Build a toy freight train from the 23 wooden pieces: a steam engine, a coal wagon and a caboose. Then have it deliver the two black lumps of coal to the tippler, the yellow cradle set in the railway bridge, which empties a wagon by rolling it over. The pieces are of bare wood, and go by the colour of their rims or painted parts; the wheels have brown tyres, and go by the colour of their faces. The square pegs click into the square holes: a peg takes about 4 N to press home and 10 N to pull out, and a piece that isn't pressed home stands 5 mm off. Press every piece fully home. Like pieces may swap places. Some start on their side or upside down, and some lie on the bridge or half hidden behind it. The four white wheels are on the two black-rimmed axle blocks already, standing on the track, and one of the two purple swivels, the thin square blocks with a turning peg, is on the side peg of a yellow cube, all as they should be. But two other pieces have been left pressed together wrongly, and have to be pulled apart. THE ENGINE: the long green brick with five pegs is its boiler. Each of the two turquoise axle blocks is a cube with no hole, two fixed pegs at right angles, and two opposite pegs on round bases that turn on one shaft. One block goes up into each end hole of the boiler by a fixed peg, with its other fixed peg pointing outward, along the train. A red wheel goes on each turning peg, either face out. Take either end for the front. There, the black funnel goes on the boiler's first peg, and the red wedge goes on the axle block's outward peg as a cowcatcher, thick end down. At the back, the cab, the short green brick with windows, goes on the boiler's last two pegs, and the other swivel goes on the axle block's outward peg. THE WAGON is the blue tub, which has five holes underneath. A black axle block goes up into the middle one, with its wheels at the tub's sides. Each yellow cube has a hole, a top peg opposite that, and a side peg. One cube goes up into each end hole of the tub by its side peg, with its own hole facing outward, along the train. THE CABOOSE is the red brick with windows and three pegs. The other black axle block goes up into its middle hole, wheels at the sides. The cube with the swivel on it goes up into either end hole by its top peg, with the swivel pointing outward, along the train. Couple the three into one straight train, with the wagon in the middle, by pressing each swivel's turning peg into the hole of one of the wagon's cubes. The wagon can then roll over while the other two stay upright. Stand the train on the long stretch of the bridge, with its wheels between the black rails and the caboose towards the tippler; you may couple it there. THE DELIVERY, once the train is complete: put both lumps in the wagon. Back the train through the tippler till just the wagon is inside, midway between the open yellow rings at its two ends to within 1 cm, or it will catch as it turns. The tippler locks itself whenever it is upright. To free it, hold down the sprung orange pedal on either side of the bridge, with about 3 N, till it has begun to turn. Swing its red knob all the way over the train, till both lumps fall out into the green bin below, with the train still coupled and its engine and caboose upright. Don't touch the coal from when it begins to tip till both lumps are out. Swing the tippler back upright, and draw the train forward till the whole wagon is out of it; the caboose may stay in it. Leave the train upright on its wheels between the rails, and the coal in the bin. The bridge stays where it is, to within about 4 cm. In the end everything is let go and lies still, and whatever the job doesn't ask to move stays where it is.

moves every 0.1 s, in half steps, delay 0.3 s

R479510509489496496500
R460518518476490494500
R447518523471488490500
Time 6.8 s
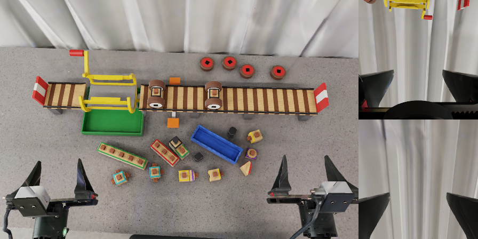C571 R565635278500508600400501500084 L436637273493508599400503493084

R444514526471490487500
R439518527470488486462
R439518527470488486462
R463510518482494491475
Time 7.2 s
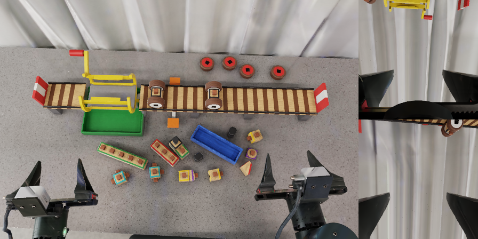C571 R558639281493523597400504492084 L436637273493508599400503493084

R462514516480494491494
R450520521473492489500
R459514516479494494500
R460518515478494492500
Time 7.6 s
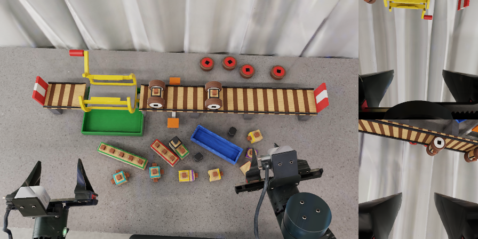C571 R546644286488544589402512481047 L436637273493508599400503493084

R450522521471490490500
R460516515478492492500
R459522513478492492500
R447530518471490490500
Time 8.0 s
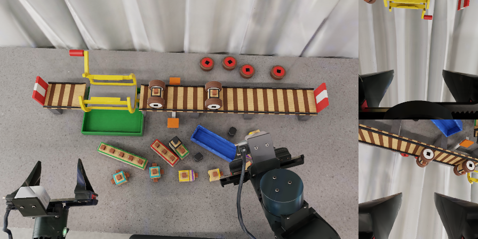C571 R537648289487558580405514474047 L436637273493508599400503493084

R457524515476492494500
R459530510476492494500
R452540514474490490500
R455536511475490492500
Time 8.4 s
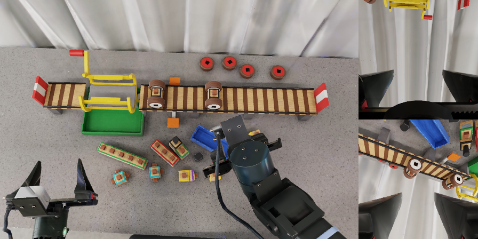C571 R529652293486572568408515465047 L436637273493508599400503493084

R456540510475490492500
R452544514473490489500
R456542510474490490500
R458544509474490490500
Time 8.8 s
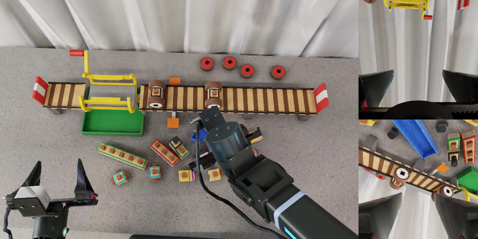C571 R521659296486582556411514457047 L436637273493508599400503493084

R453548513471488490500
R458544509474488490500
R458546506473488489500
R452548511471488487500
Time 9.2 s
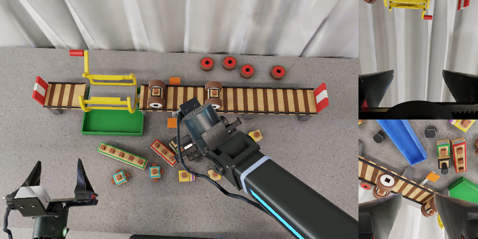C571 R512666299488590541414512450047 L436637273493508599400503493084

R458546506473488489500
R463546502471488487500
R463546505471488487500
R469542500475490489500
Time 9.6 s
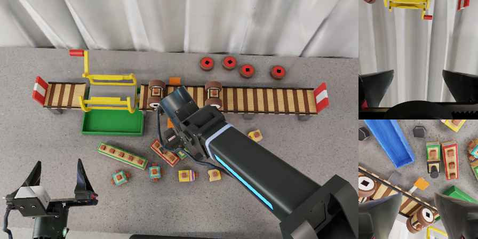C571 R503674303492596525418508443047 L436637273493508599400503493084

R476538494480492491500
R481532495482492491500
R482532497484494493500
R491528492485496494500
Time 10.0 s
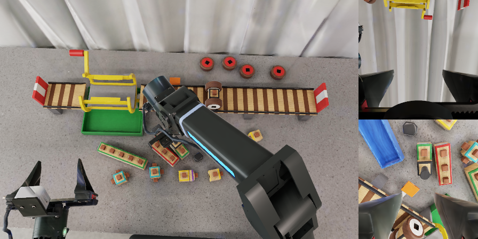C571 R496681305496599511422504438047 L436637273493508599400503493084

R495524491489496496500
R498524491492496496500
R498524494495498497500
R498526494495498497500
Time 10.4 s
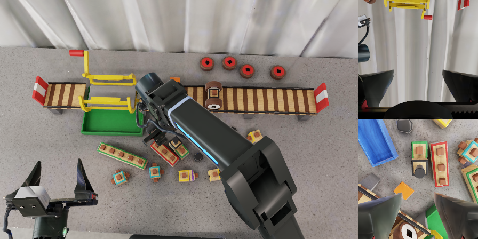C571 R493685306498600504424502435047 L436637273493508599400503493084

R495524494495498497500
R496524493492498496500
R498518491495498497500
R502514490495498497500
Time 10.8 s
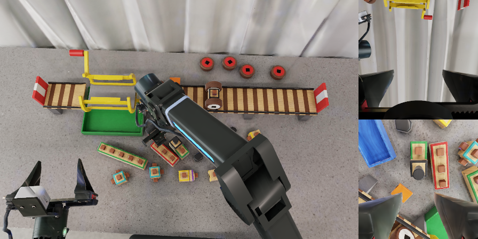C571 R492688306499600502424501435047 L436637273493508599400503493084

R502510493
R502510493
R502510493
R504512492
